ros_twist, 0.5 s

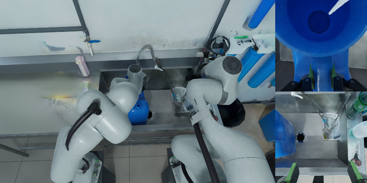R 345 -353 397, 47 1 -88, 2 -100 0, 88. L 465 -11 71, 11 3 -99, 15 -99 -1, 30. Camera -184 -32 1149, 53 0 -85, -3 -100 -2

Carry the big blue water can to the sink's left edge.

right_twist: {linear: {x: 0.000, y: 0.000, z: 0.000}, angular: {x: 0.00, y: 0.00, z: 0.00}}
right_gripper: {position: 0.088}
left_twist: {linear: {x: -0.013, y: 0.039, z: 0.007}, angular: {x: 0.00, y: 0.00, z: -0.71}}
left_gripper: {position: 0.000}
